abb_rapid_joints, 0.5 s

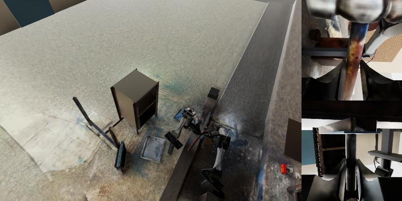R joints 27 166 130 -66 -50 76, 350 100 336, -46 62 -63, -81 -59 1, 19. L joints 5 120 23 71 82 -61, 251 100 453, 22 -97 -6, -4 -7 100, 25. Camera -626 -111 1971, 40 47 -79, 76 -64 0
T_ROB_R: MoveAbsJ [27.1,165.7,130.2,-65.6,-49.6,76.2], vmax, fine, tool0;
T_ROB_R: g_MoveTo 18.6;
T_ROB_L: MoveAbsJ [5.4,119.8,23.2,70.9,82.0,-61.5], vmax, fine, tool0;
T_ROB_L: g_MoveTo 25.2;

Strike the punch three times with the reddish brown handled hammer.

T_ROB_R: MoveAbsJ [27.1,166.2,131.1,-66.5,-48.9,75.7], vmax, fine, tool0;
T_ROB_R: g_MoveTo 0.0;
T_ROB_L: MoveAbsJ [5.6,127.1,26.1,71.5,81.5,-63.0], vmax, fine, tool0;
T_ROB_L: g_MoveTo 0.0;
